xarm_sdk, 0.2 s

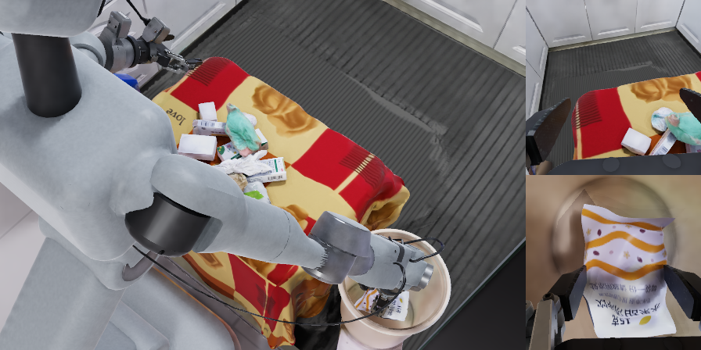R 391 -453 277, 8 2 -100, 97 22 8, 75. L 425 210 769, 81 -13 -57, -15 -99 1, 100. Camera -207 -530 1810, 39 32 -86, 63 -78 0
right.set_servo_cartesian([391.4, -453.2, 276.5, 175.4, 0.0, 102.7])
right.set_gripper_position(636)
left.set_servo_cartesian([424.8, 210.3, 768.5, 178.9, -55.1, -7.5])
left.set_gripper_position(850)

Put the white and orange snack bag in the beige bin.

right.set_servo_cartesian([389.1, -460.1, 276.7, 175.2, 0.7, 101.6])
right.set_gripper_position(844)
